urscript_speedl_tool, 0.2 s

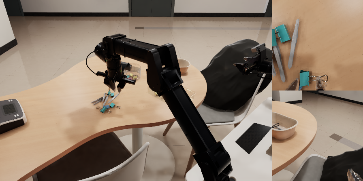R 525 433 952, -59 13 80, 80 -6 60, 88. L -85 490 776, 1 97 26, 94 8 -34, 20. Camera 565, 0 53 85, 100 0 0

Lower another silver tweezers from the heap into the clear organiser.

speedl(in_tool([0.000, 0.000, 0.000, 0.00, 0.00, 0.00]), a=5) # right
rq_move(0) # right
speedl(in_tool([-0.039, -0.052, 0.016, 0.00, 0.09, 0.26]), a=5) # left
rq_move(196) # left
